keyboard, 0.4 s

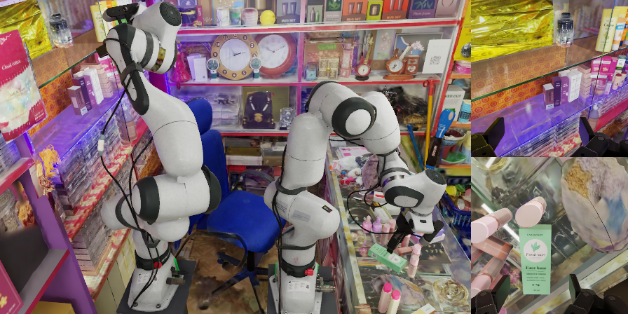R 540 1009 987, -13 98 14, -73 0 -68, 72. L -422 309 1210, -71 40 58, 64 0 77, 89. Camera 1111, -2 52 86, 100 5 0

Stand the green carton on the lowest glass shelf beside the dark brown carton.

R> a1 f4 w1 x1
